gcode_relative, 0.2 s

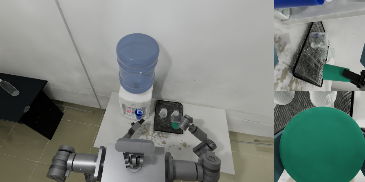R 425 -344 163, 31 -1 -95, -5 -100 0, 60. L 386 -21 153, 77 -53 -35, 19 -33 92, 82. Camera -104 -18 1386, 55 3 -83, 7 -100 0

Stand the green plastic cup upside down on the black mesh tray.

T1 G91 G1 X0.0 Y0.0 Z0.0 A0.0 B0.0 C0.0 S53.3
T2 G91 G1 X26.4 Y24.1 Z-26.7 A27.2 B-16.7 C-14.9 S82.0
